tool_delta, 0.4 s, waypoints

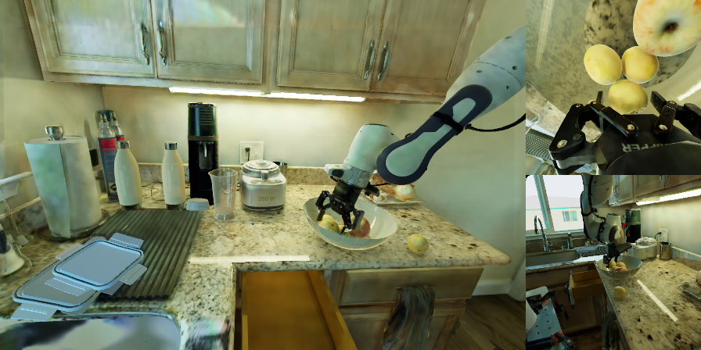R 236 377 606, -26 96 -4, 61 13 -78, 82. Camera 439, 2 32 95, 100 -5 0

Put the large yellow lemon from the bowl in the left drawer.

R499497507502499500499
